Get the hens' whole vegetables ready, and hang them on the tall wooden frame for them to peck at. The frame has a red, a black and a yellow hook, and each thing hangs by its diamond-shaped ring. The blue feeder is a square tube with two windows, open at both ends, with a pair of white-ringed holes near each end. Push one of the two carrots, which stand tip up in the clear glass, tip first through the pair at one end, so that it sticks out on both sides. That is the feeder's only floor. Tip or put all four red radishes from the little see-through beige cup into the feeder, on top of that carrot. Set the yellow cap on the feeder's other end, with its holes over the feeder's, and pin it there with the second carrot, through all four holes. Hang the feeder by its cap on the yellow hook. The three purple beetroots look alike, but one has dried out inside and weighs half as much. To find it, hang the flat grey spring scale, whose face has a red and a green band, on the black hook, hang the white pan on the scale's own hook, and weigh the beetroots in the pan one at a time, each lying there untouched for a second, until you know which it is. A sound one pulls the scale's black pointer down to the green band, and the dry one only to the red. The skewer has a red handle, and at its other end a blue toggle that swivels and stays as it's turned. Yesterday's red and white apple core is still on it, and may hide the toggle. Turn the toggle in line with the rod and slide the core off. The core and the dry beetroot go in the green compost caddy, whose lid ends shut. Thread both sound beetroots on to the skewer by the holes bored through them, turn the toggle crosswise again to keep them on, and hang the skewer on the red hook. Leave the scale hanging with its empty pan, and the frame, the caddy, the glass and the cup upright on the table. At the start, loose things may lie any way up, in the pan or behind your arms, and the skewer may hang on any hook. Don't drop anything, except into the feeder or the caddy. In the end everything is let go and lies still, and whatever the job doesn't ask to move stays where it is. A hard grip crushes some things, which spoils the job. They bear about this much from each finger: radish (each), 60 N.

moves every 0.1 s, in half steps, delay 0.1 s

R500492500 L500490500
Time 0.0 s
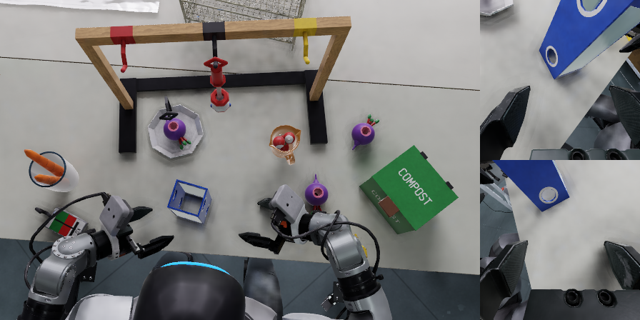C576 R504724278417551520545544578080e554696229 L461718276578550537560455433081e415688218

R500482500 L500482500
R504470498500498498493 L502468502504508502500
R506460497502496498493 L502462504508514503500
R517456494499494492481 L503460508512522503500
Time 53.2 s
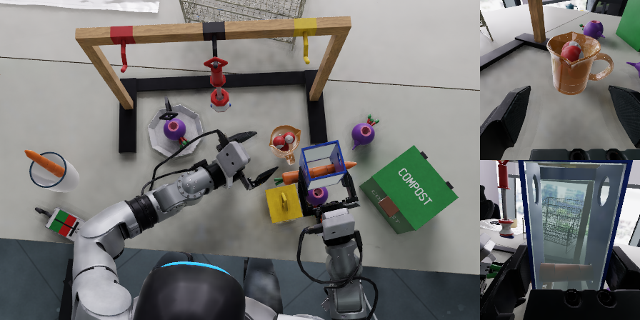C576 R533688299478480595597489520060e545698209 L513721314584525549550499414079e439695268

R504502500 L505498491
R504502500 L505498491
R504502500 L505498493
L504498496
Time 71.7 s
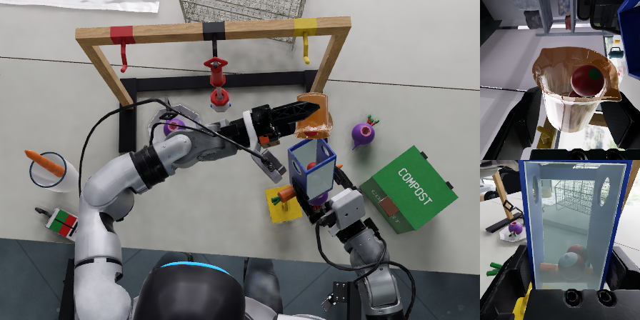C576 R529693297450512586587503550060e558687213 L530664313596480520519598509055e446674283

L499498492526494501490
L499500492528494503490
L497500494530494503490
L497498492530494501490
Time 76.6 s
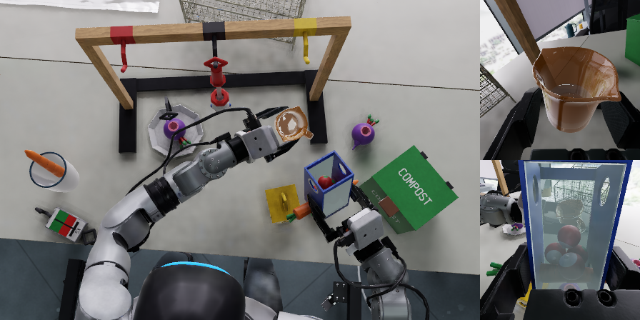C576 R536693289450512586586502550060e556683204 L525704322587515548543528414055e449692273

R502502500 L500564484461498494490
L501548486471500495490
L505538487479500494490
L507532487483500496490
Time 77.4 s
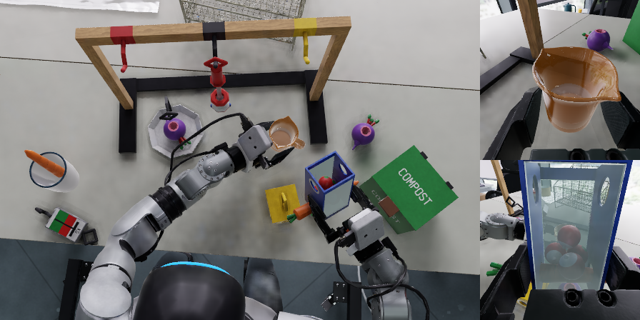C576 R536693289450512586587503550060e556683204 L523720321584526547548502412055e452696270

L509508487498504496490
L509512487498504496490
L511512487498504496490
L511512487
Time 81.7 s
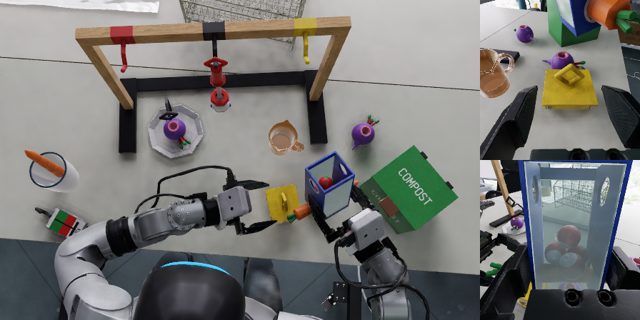C576 R536693289450512586587503550060e556683204 L515712285593531518520498402065e430696261

L494502503
L494502503
L496502502
L496500502
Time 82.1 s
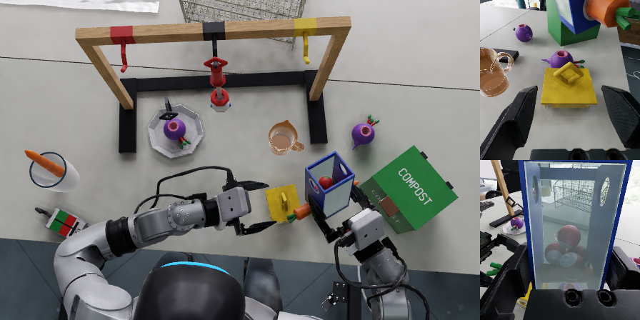C576 R536693289450512586587503550060e556683204 L514713285593531518520498402065e429696261

hold
hold
hold
hold
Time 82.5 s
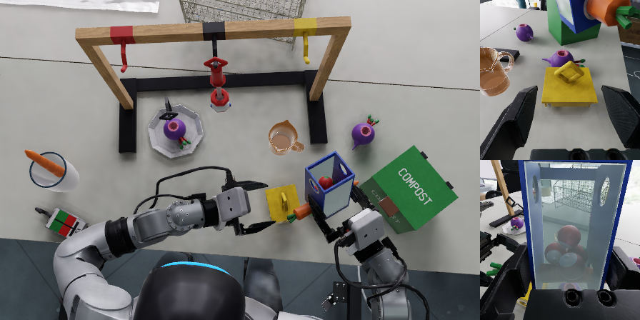C576 R536693289450512586587503550060e556683204 L514713285593531518520498402065e429696261

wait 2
L504502502
L508502501
L516504502
L522508504
L528512503
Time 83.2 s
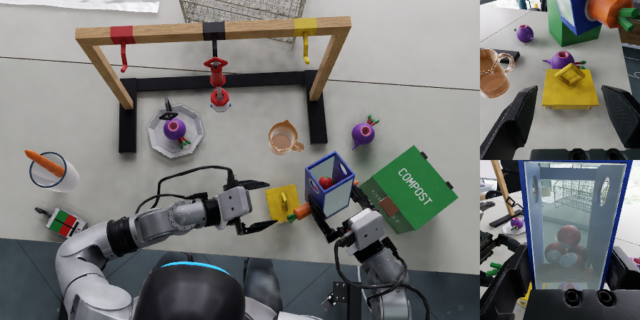C576 R536693289450512586587503550060e556683204 L515713285593531519520498402065e430697261

L527514505
L524512504
L514510503
L512508503
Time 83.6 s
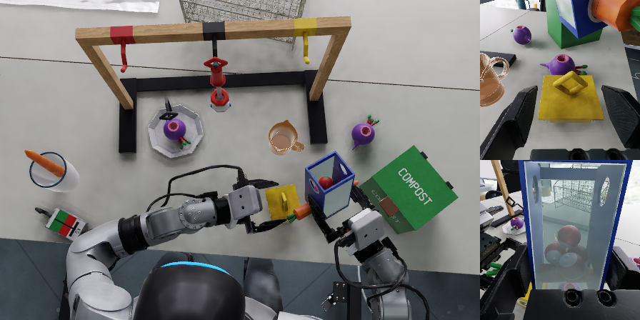C576 R536693289450512586587503550060e556683204 L520714286593531518520498402065e434698262

L514508503
L518506502
L514506501
L512504501
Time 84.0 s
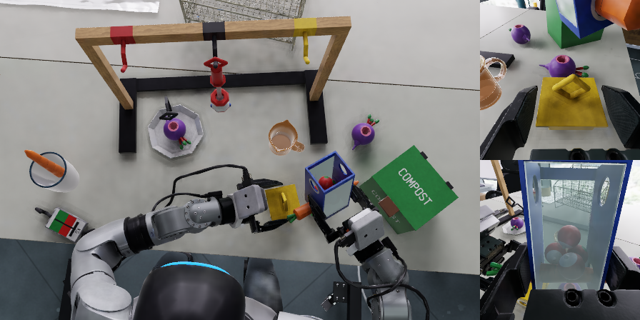C576 R536693289450512586587503550060e556683204 L521715286593531519520498402065e436698263

L512504501
L510502501
L506502499
L504500498
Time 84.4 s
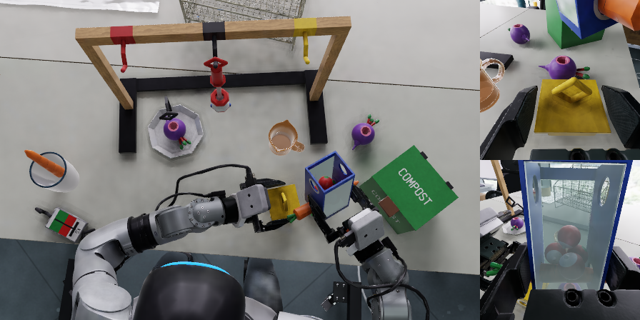C576 R536693289450512586587503550060e556683204 L523716287593532519520498402065e438699263

L506500497
L506500497502502500460
L504500498502502500460
L502500500500500500460
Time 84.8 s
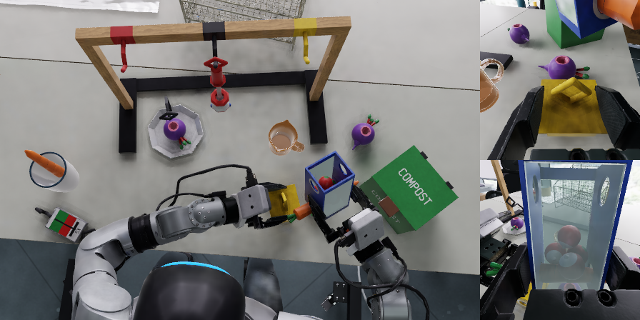C576 R536693289450512586587503550060e556683204 L523716286593532519520499402051e438699263

L502500500500500500464
L502500500500500500464
L500500500500500500464
hold
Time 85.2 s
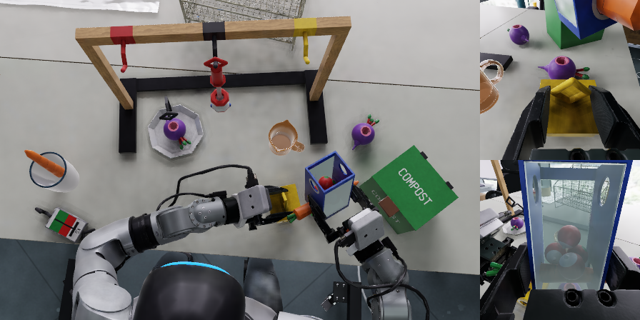C576 R536693289450512586587503550060e556683204 L523716286593532519520499402037e438699263

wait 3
L500492500
L500486500
L494472503500502502490
L488460505500504502490
L475450511500510504490
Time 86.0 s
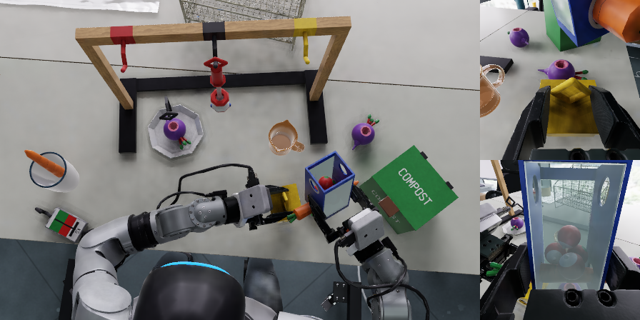C576 R536693289450512586587503550060e556683204 L523713286593532518519500402037e438697265

L465444512501514506490
L455436515499520506490
L453432513497522506490
L465448510496518504490
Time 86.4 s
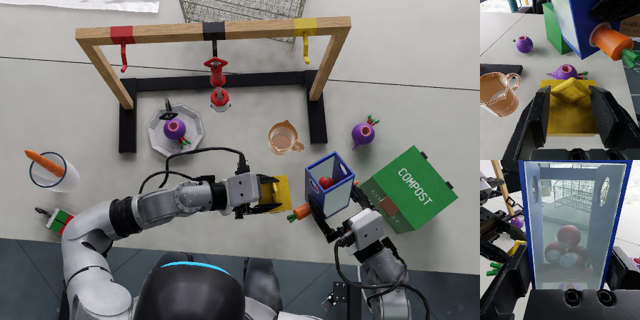C576 R536693289450512586587503550060e556683204 L516704289592537510510502401037e433690270

L469444507496518502490
L467434509498522502490
L465432516498520502490
L473428511496522498490
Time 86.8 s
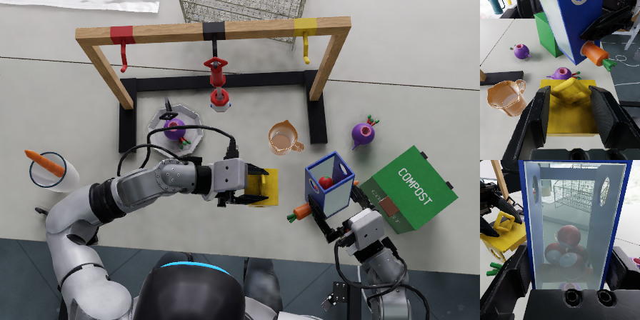C576 R536693289450512586587503550060e556683204 L511694290592540497497502400037e429682274

L479422508494522497490
L481424510494520497490
R498502496500496502490 L490422503493522493490
R493502493500492502490 L498416498493524489490
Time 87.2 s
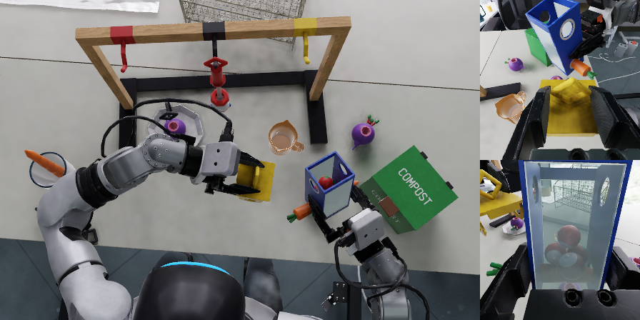C576 R536693289450512586586503550060e556683204 L508682291590539483481499402037e429673277

R495502492500492502490 L502424498493520487490
R488506483500486504490 L513428491492522483490
R481510474500478504490 L525426485490526479490
R484510478500482504490 L521436488494520481490
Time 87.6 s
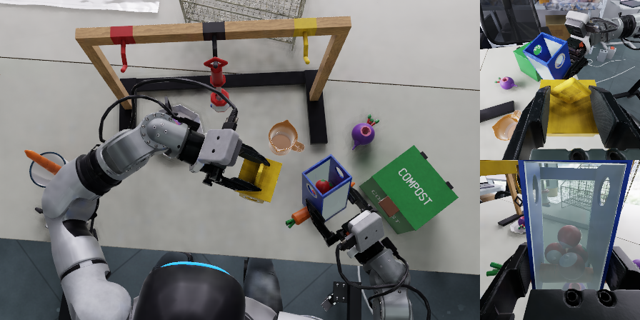C576 R534693287443511582582504556060e556683204 L510670288589532467466497406037e433669280

R483514474498478504490 L525448487494516481490
R479514470498474504490 L530456483494516479490
R479514468498474504490 L536456480496518478490
R486510479500482502490 L519468494498508484490
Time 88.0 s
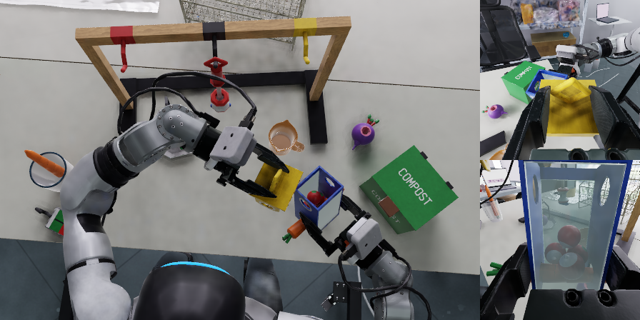C576 R531695282432509573573507568060e556683204 L515663284586521454454498411037e440668283

R488508483500486502490 L516476494499506488490
R488508485500486502490 L515480492499506488490
R488508483500486502490 L519480492499506488490e526512503
R491508487500488502490 L516482496499506490490e524510502
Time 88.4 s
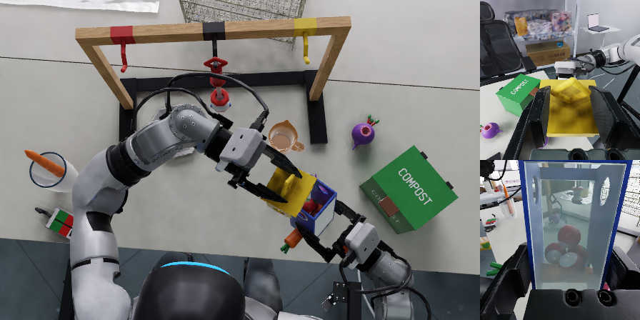C576 R528696279425507566566508574060e556684204 L519660281585515449448500414037e444669284

R493508487498490502490 L512484501499504490490
R495506490498494502490 L505488506499500494490
R495506490498494500490 L506486501499500492490
R493506491498494500490 L510488499499502492490
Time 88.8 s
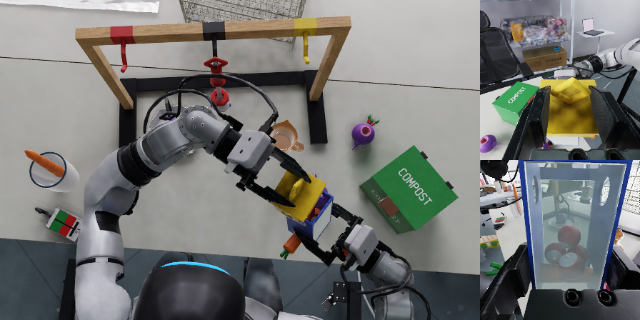C576 R527697278422506562562508578060e556684205 L522659280583512446445502416037e448670284

R493508491498492502490 L512488499499502490490
R495506492500494502490 L506490503499500492490
R498506496 L503492506
R498504498 L499494506
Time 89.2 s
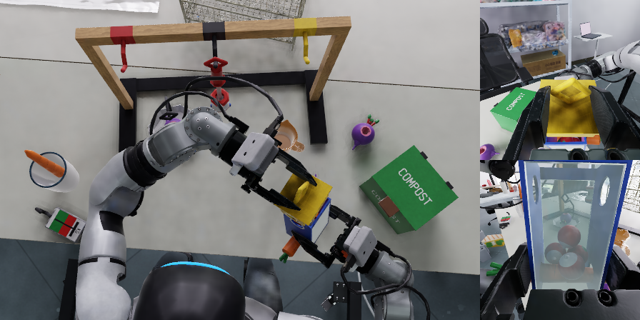C576 R526697276419506559559509580060e556684205 L523658279583509444444504417037e449671284

L499494506
L499494506
L498494504
L498494504
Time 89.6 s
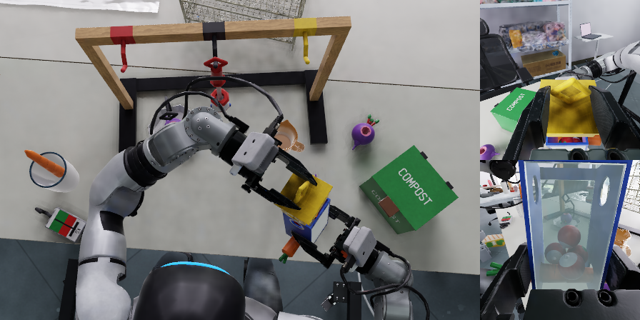C576 R526697276419506558559509580060e556684205 L523658279583508444444504417037e450671284

L498494504
L498496502
hold
hold
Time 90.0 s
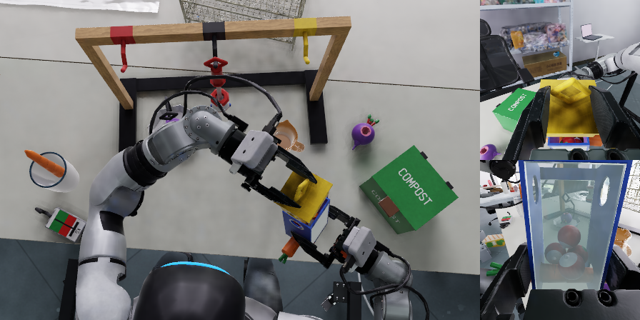C576 R526697276419506558559509580060e556684205 L523658280583507445445504417037e449671284

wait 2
L500504498
L502510496
L501516494
L503520494500502502490
L503522494
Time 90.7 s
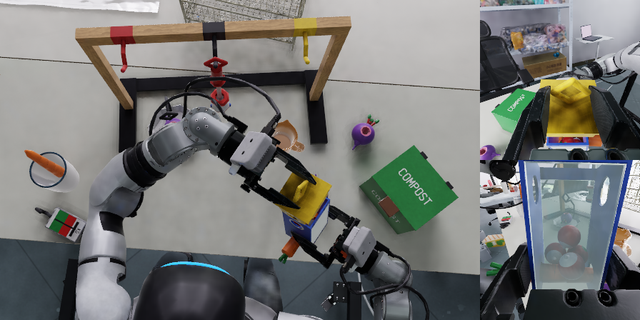C576 R526697276419506558559509580060e556684205 L523659279583507445444504417037e449672284

L504522496
L503520494
L505518493
L505520491
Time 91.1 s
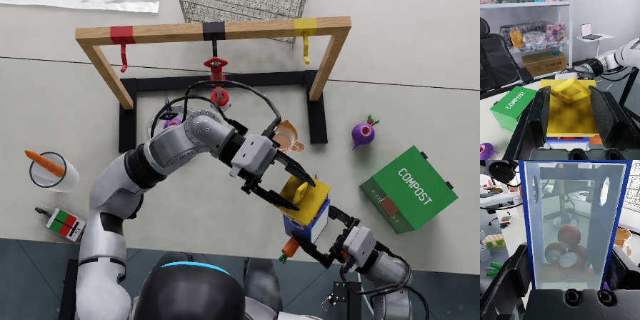C576 R526697276419506558559509580060e556684205 L523661279583507445444504417037e449674283

L505522493
L503516494
L506514495
L506514495
